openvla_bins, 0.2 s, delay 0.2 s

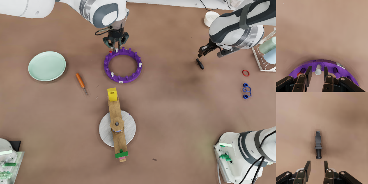R 375 -220 831, -15 30 94, -90 36 -25, 32. L -121 -246 804, -11 38 92, 90 -34 25, 29. Camera 706, 10 -39 -92

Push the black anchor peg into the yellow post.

128 128 128 128 128 128 91 128 128 128 128 128 128 83
